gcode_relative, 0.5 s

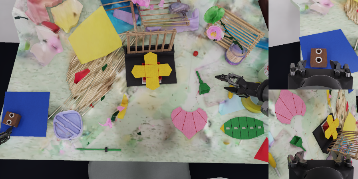R 453 -335 180, 47 54 -70, 41 58 71, 77. L 402 537 67, 60 -23 -76, -37 -93 -1, 67. Camera 124 37 1326, 28 -3 -96, -11 -99 0

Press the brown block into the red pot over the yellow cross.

T1 G91 G1 X0.0 Y0.0 Z0.0 A0.0 B0.0 C0.0 S78.0
T2 G91 G1 X11.7 Y-5.3 Z-16.5 A-0.1 B0.0 C0.0 S68.4
